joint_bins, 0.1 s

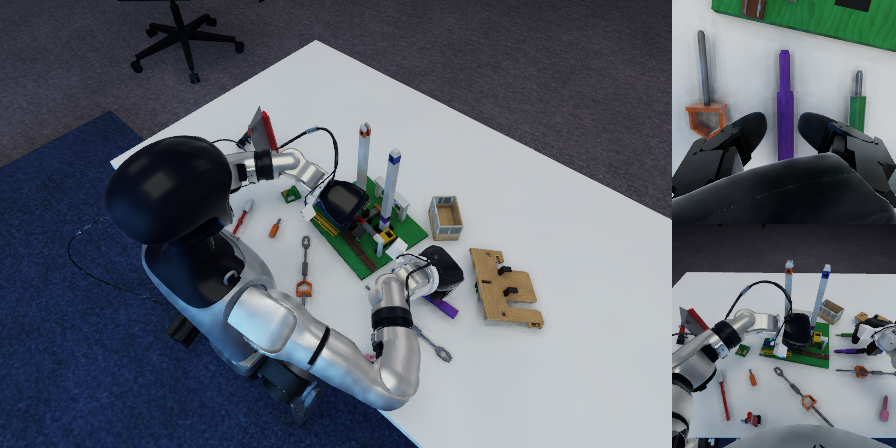R joints -27 -67 40 -24 -8 55 13, 305 -214 39, 0 23 -97, 100 -1 0, 26, tips -13 67 129, -13 101 126, -49 43 59. L joints -58 27 -53 24 62 -45 7, 318 -16 33, 28 -5 -96, -21 -98 -1, 18, tips 6 69 125, 7 95 132, 46 40 57. Camera -106 -358 794, 43 39 -81, 67 -74 0

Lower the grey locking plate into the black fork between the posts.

128 128 128 128 128 128 128 81 128 128 128 128 128 128 128 128 128 127 128 128 128 127 127 128 0 128 128 128 128 128 128 128 128 128
